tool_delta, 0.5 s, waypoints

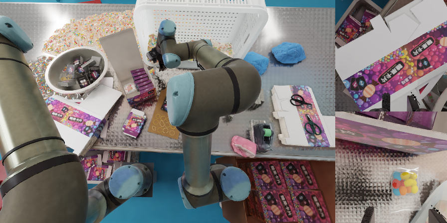R -73 783 620, -22 97 13, -55 -23 80, 58. L -534 513 266, 0 100 0, -57 0 82, 20. Camera 852, -1 93 37, 100 2 0

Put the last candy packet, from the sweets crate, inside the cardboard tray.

R500504516499502494501 L500499499500500502499
